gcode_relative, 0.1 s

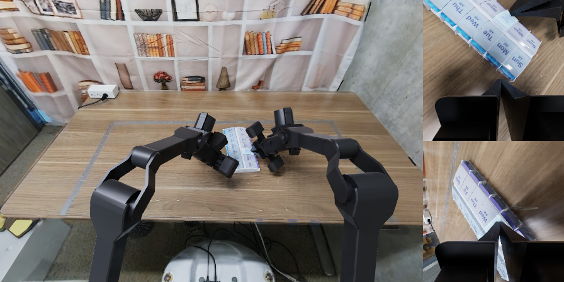R 526 -150 36, 49 43 -76, -56 -52 -65, 0. L 456 -29 34, 22 -52 -82, -70 -67 23, 0. Camera 0 17 632, 70 -1 -72, -2 -100 -1

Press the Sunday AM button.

T1 G91 G1 X0.0 Y0.0 Z0.0 A0.0 B0.0 C0.0 S0.2
T2 G91 G1 X-0.2 Y-3.2 Z-2.1
